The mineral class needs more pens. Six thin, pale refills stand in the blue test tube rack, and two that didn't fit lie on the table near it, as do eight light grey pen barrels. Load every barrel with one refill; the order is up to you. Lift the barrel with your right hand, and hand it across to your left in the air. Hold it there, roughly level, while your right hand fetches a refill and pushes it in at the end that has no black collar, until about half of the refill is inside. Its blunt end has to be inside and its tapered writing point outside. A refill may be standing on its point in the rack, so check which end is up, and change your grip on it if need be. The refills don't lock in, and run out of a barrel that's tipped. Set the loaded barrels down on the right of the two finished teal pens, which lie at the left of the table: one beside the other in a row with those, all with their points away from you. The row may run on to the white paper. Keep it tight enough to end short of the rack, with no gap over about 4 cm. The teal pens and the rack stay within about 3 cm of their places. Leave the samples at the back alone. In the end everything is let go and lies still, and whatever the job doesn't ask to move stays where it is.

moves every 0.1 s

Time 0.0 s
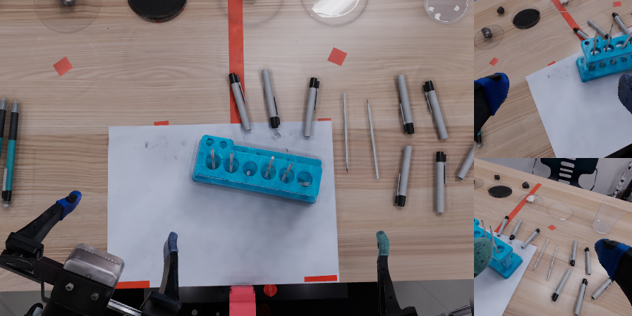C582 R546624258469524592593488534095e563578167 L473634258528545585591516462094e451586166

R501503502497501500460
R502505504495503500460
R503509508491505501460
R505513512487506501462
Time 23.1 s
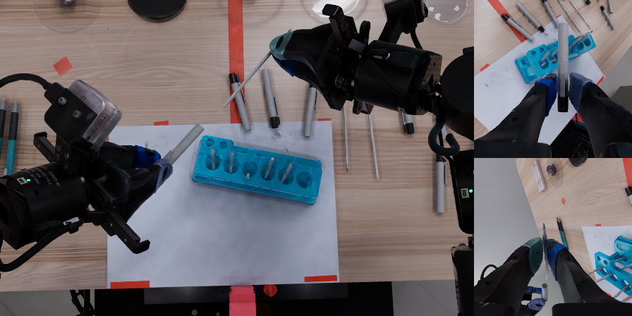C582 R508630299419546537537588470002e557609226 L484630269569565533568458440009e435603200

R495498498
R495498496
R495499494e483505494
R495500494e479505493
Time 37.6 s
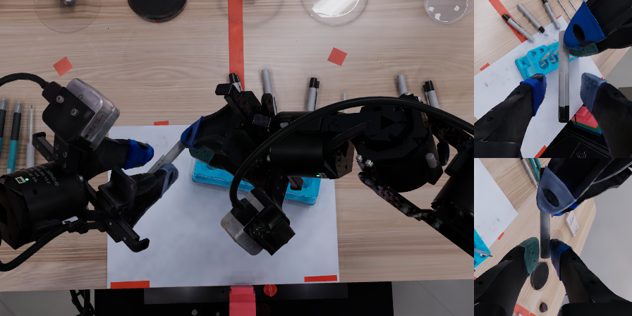C582 R487629273414550509457418539009e574598235 L484629269569564534569458441029e436603200

L498500499500500500489
L497500498500500500489
L497499498500500500493
L497500497
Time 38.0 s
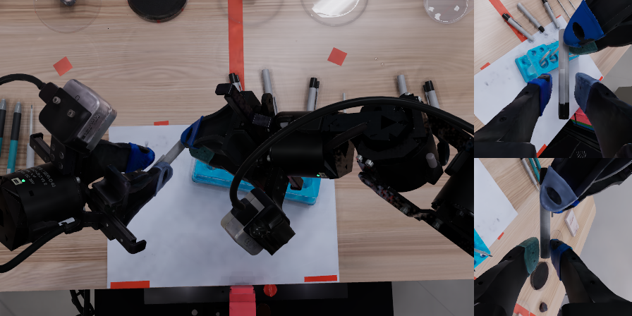C582 R487628273414550509457418538009e575598235 L483629268569564533568458441019e435603199

L497500498500500500481
Re503495505 L498501498500500501481
Re503495505 L499501499500500501491
L499501499500500500491
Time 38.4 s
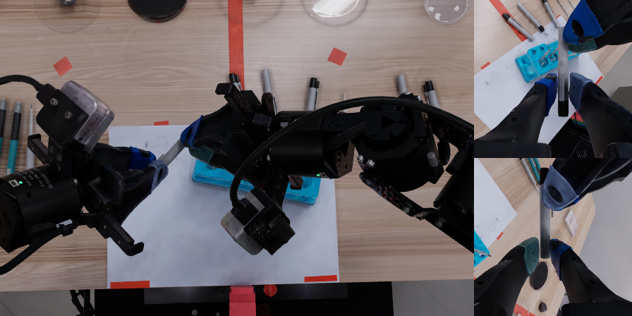C582 R487628274414550510457418538009e575597236 L483629268569564534568458441009e435603199

R500501500500500500516 L499501499500500500491
R500501499500500500516 L499501499
R508497500500500500511
R516494502
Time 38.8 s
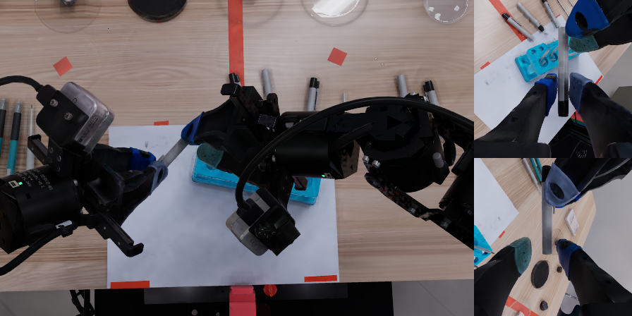C582 R489628273414550509457419539023e577595236 L483629268569564533568458440009e435603199

R525491504499501501494
R531487506498503502494
R529490506498503502500e519481494
R519497500494506505500e514488491
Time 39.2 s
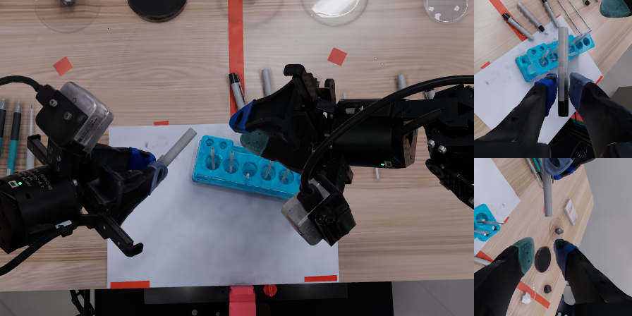C582 R499624276413548511460419542018e583590233 L483629268569564534568458440009e435603199

R514505496489510507500
R512510493487512507500
R511511494487513507500
R511511494487513508500
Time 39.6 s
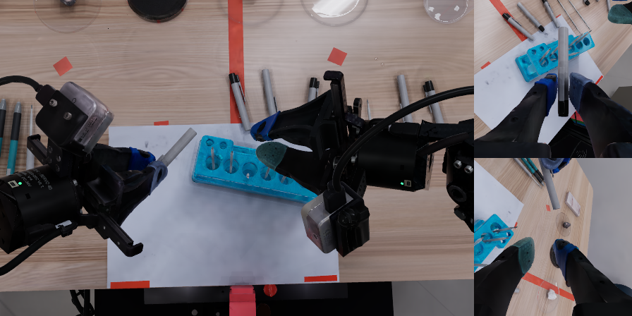C582 R504626273410540518479425562018e587589227 L483629268569564534568458440009e435603199

R511511494487513508500
R511512494487513507500
R511511494487512507500
R511511494487512507500
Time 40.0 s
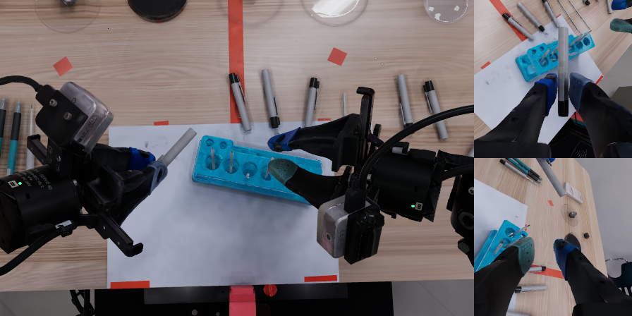C582 R507629271410535525497435576018e588589222 L483629268569564534568458440009e435603199

R512512495487513507500
R511512494487513507500
R511512494487513507500
R511512494487513507500
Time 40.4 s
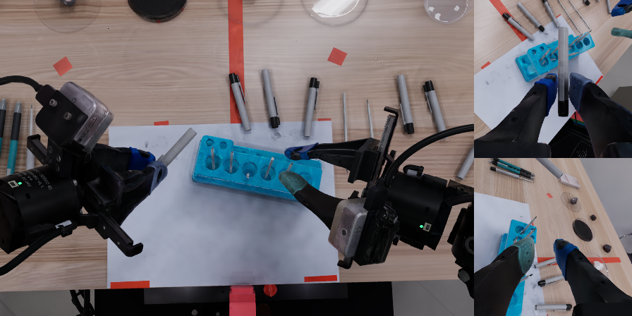C582 R511633270412530536518451585018e589588217 L483629268569564534568458440009e435603199

R512512494487513507500
R512512493487512508500
R512512493487512508500
R511513494487513507500
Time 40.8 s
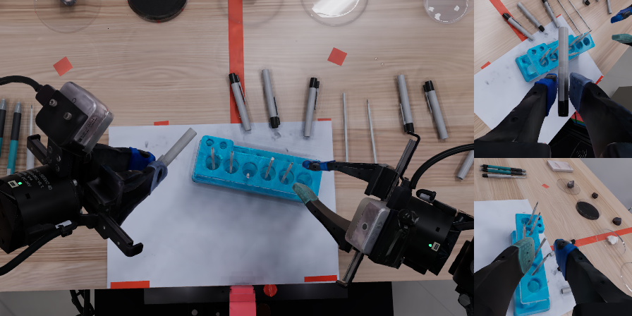C582 R516637267416528547540473588018e589588213 L483629268569564534568458440009e435603199

R509513494487513507500
R508516495487512508500
R507516496489511507500
R506513497492507504500
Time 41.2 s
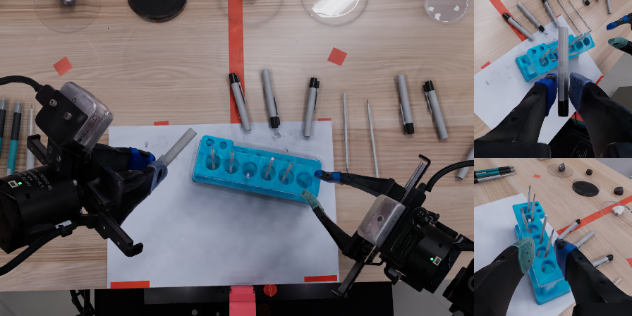C582 R519643266422529555555492583018e588590210 L483629268569564534568458440009e435603199

R504510498494506504500
R503509499494506504500e494506492
R502509498494505503500e494506492
R503509499495505503500
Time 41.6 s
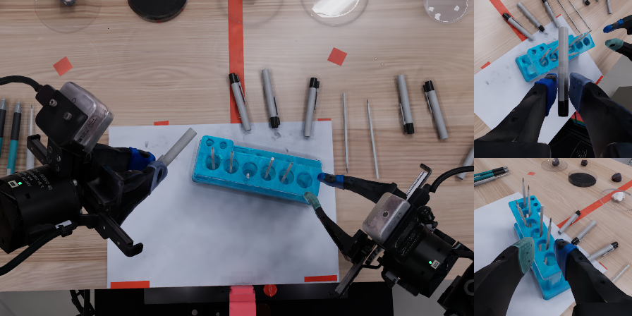C582 R521646266424529559561500579018e586592207 L483629268569564534568458440009e435603199

R502508498496504502500
R502508498496504502500
R502507499495504503500
R502506499497503502500
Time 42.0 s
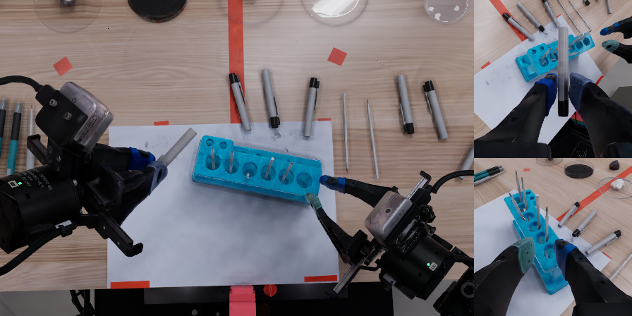C582 R521648266426530561565506576018e585593206 L483629268569564534568458440009e435603199

R501503499
R500502499
hold
hold
R496502503
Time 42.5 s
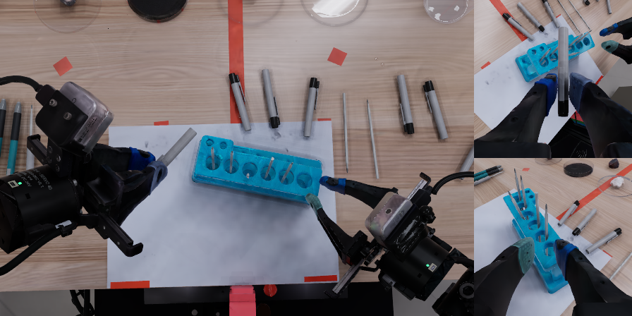C582 R521649265427530561566507575018e584593206 L483629268569564534568458440009e435603199

R493503506499500500500
R488504511499500500500
R484504514499500501500
R485504512
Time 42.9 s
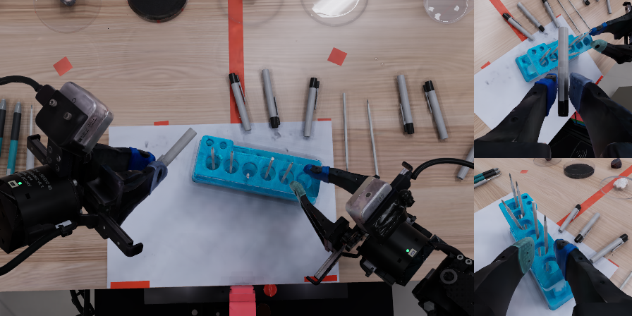C582 R517650270427530561566509574018e581597208 L483629268569564534568458440009e435603199

R490504510
R495503505499499499482
R497501502500499499482
R499500501500500500495
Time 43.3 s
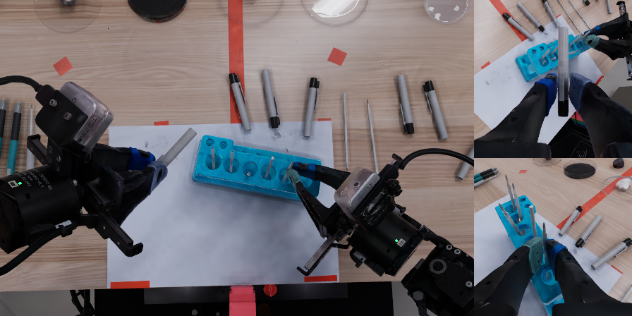C582 R515651271427531561566509574002e579598209 L483629268569564534568458440009e435603199

hold
R499491501
R499483501
R500469500
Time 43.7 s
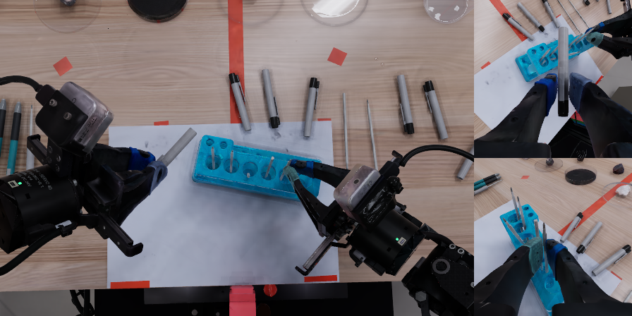C582 R514647271427531561566509574002e581597209 L483629268569564534568458440009e435603199

R501460499
R499459499
R498463499
R497469510494501503498
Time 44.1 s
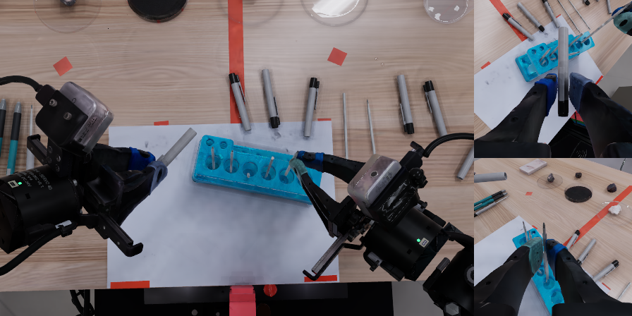C582 R514632272427532561567512574002e587590208 L483629268569564534568458440009e435603199

R495471522488503507498
R494472529487504508498
R493474529487504509498e492512513
R493481524486504509498e489514511
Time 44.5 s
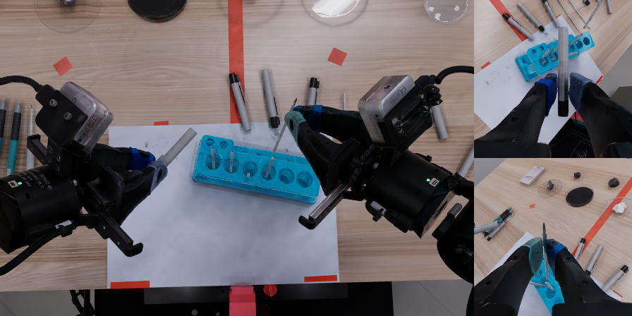C582 R512623282427537557568535564002e586592213 L483629268569564534568458440009e435603199

R495487520486505509498
R497495516486505509498
R498500513485505509498
R499504512484506508498
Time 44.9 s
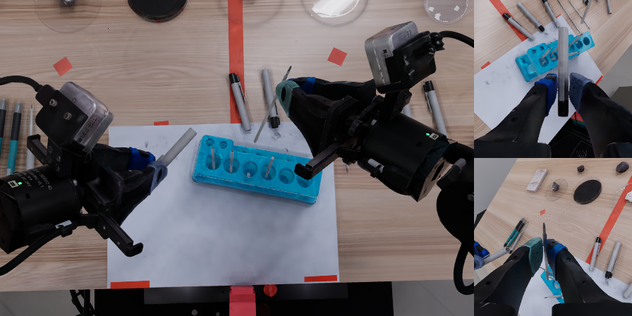C582 R510622287426541554566557548002e582597216 L483629268569564534568458440009e435603199

R499503511484506508498
R499504510484505508498
R500504510485505509498e481516502
R500505510485505509498e477518500
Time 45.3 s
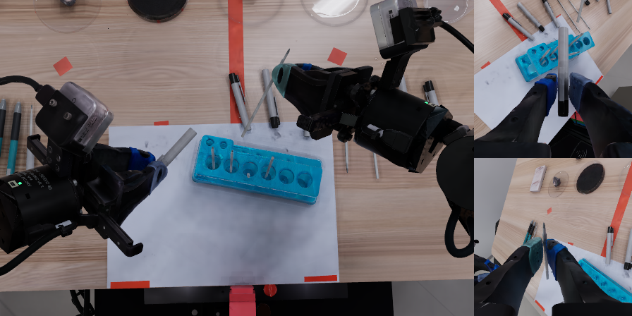C582 R509623291425544549561573529002e577601219 L483629268569564534568458440009e435603199

R500505509483506509498
R499507508482506509498
R499503510484506509498e480511507
R499504509484505509498e476512506
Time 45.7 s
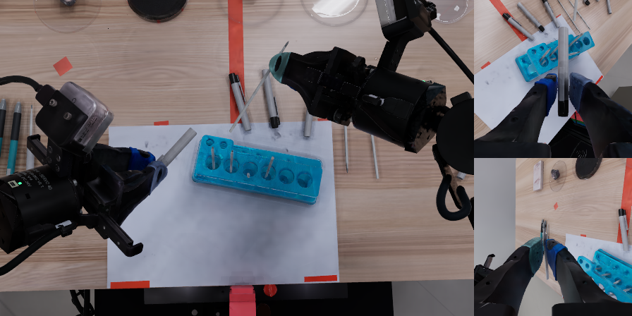C582 R508626293423546543553585504002e569605221 L483629268569564534568458440009e435603199

R499503510484506509498
R499504510484506509498
R498504509484505509498
R497504507485505509498
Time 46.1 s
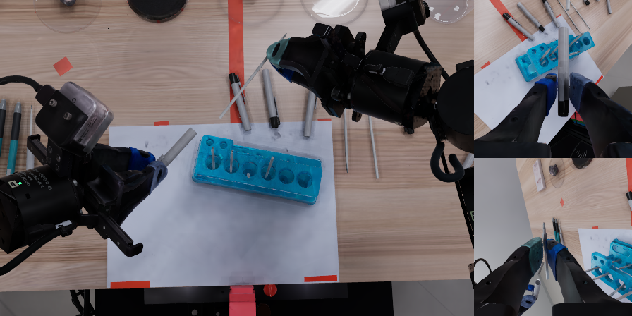C582 R508628297421547539542588479002e562608224 L483629268569564534568458440009e435603199

R495503505486505508498
R494502500492502505498
R494499497498500502498e482505497
R495499495e481506494
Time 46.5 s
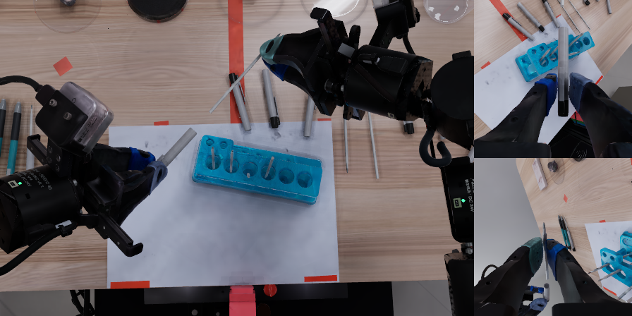C582 R505629297419546537537588470002e557610224 L483629268569564534568458440009e435603199

R494499494
R495500494
R496500495
R497500497e488503496
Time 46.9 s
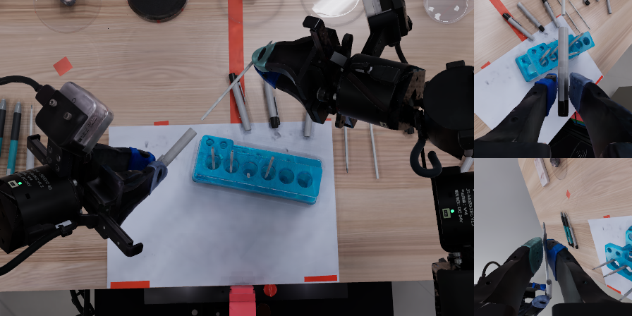C582 R504629295419546536537588469002e554611222 L483629268569564534568458440009e435603199

Re488502498
hold
hold
hold
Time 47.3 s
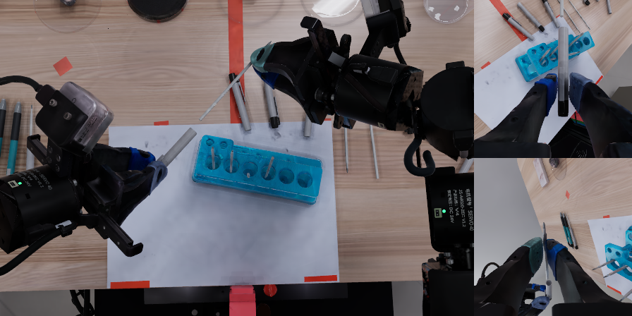C582 R504629295419546537536588469002e551611222 L483629268569564534568458440009e435603199

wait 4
R499501497
R497501494
R498501496
R497500497e489502497
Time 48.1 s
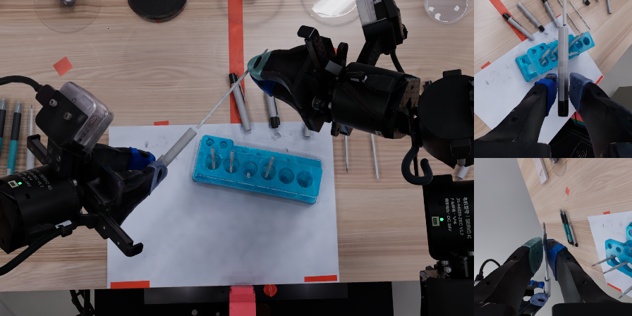C582 R503629293419546536536588469002e550612220 L483629268569564534568458440009e435603199

R497500497e487502496
R495499496
R496500495
R496500496
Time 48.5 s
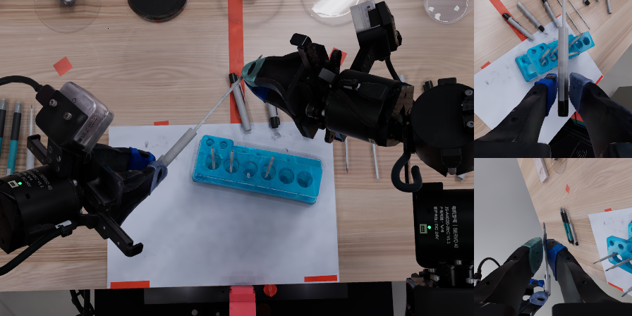C582 R501629291419546536536588469002e547612218 L483629268569564534568458440009e435603199

R497500498
hold
hold
hold
hold
